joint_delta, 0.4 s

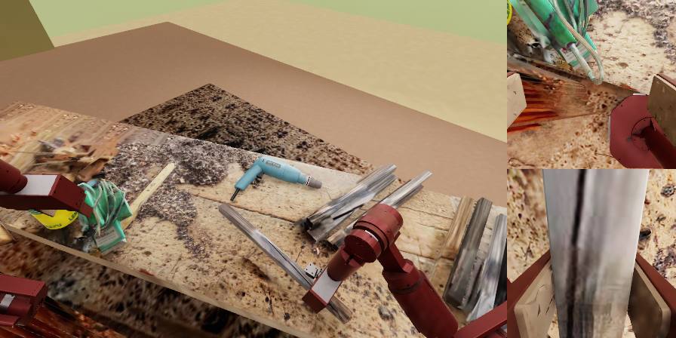R joints 137 -83 -124 -94 32 118 -4, 348 -171 57, 7 7 -100, 73 -68 0, 30. L joints 28 77 -68 -109 -37 139 -39, 447 418 270, 28 0 -96, -1 -100 0, 74. Base. Camera 129 0 728, 70 0 -71, 0 -100 1

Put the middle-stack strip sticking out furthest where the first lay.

R493502490517496480495470 B500500500
